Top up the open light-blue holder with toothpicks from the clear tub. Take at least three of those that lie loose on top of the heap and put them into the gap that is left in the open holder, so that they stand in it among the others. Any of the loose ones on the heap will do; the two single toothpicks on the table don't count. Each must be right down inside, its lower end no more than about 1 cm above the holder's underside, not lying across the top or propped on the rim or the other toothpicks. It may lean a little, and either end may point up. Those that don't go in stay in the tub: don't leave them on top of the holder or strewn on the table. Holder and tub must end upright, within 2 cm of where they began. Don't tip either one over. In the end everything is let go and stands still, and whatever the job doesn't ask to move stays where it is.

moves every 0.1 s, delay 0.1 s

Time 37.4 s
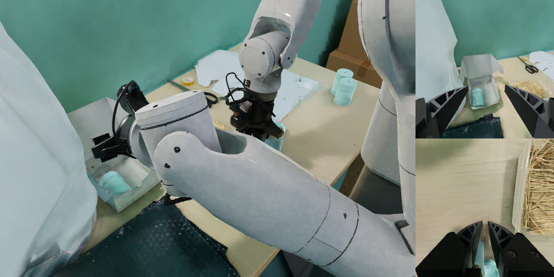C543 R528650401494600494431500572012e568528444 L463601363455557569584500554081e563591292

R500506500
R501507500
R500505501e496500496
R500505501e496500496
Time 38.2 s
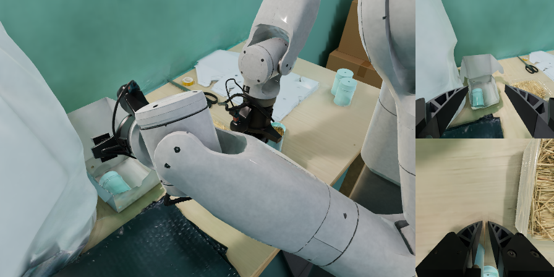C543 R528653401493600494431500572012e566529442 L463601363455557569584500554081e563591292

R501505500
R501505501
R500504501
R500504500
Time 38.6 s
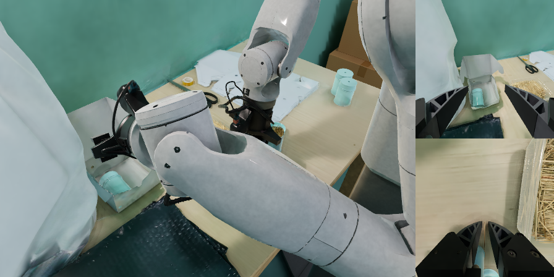C543 R528655401493600494431500572012e566530442 L463601363455557569584500554081e563591292

R500500500
hold
R500499500
hold
R500501500
hold
R500502500500500500488
R500501501500500500488
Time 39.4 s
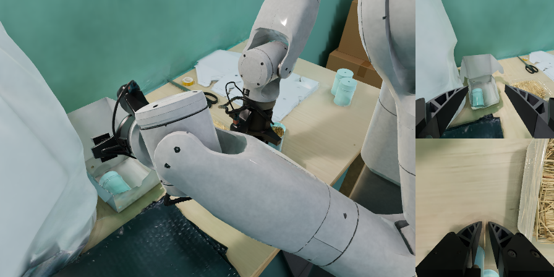C543 R528655401494600493431500572008e566530442 L463601363455557569584500554081e563591292

hold
R500501502
R500501502
R500501502
R499495502
R498489502
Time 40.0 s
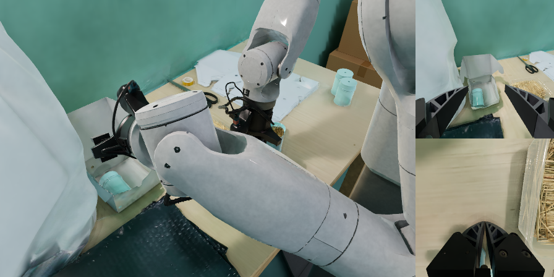C543 R528655401494600493431501572000e566530442 L463601363455557569584500554081e563591292

R494471499
R490456496
R491469497
R496490499
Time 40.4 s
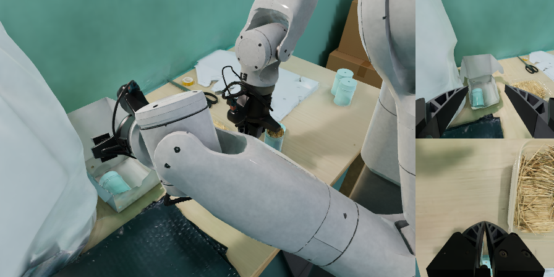C543 R525644400494600494431500572000e567523443 L463601363455557569584500554081e563591292

hold
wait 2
R499493501500503499500
R497486503500506499500
R491483505500512500500
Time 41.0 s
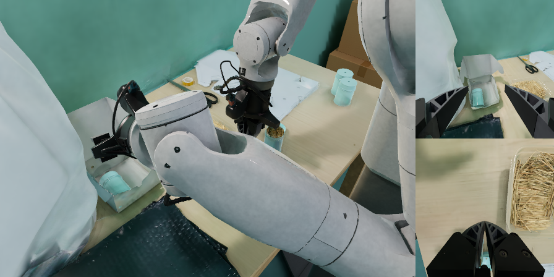C543 R525640401494600494434501575000e568521443 L463601363455557569584500554081e563591292

R490485506500517500500
R486487508499519500500e501491499
R484489510499520500500e498490497
R482491513501519500500
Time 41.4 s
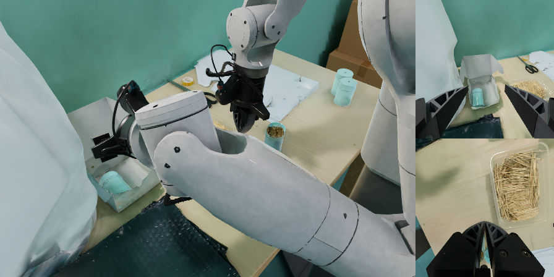C543 R521635403494600494453503588000e569518444 L463601363455557569584500554081e563591292

R483493512501518499500
R481493511500519500500
R482495511500519500500
R483497510500519500500
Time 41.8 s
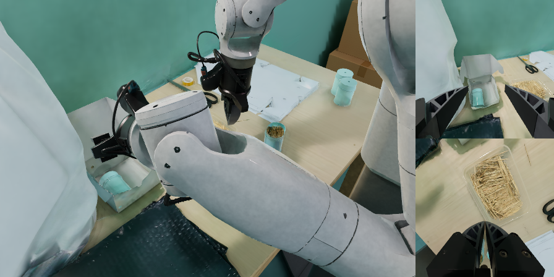C543 R515633408495600496479503598000e568517443 L463601363455557569584500554081e563591292

R482498510500519500500
R483500509499519500500
R484501509499519500500
R486502508500519499500e494504494
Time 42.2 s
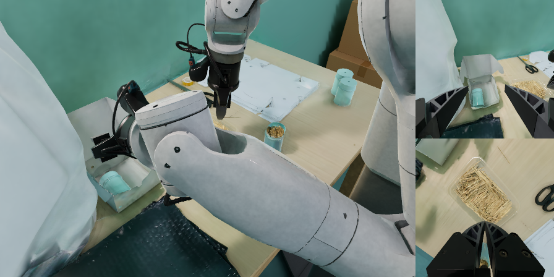C543 R509632411495600496507504600000e567519442 L463601363455557569584500554081e563591292

R486503508500519499500e494507495
R488505508500518499500
R489505507500519499500
R490505505500519500500
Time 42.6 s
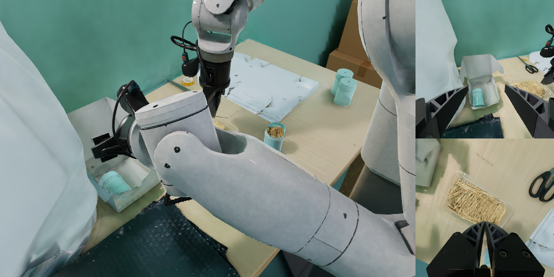C543 R505634415496600497534504594000e565523441 L463601363455557569584500554081e563591292

R491506505500519500500e504524506
R493507504500519499500e507530507
R493508502498520499500
R494508501498519500500
